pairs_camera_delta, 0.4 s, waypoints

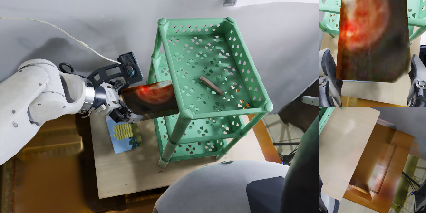R 463 -52 813, -54 -30 79, 81 -43 39, 126. L -65 -9 691, 65 9 75, 38 82 -42, 90. Camera 858, 15 -50 -85

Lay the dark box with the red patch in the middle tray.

L: position x=+83 y=-17 z=+33 rotation rx=-1.5 ry=+2.6 rz=+6.7 grip=-41
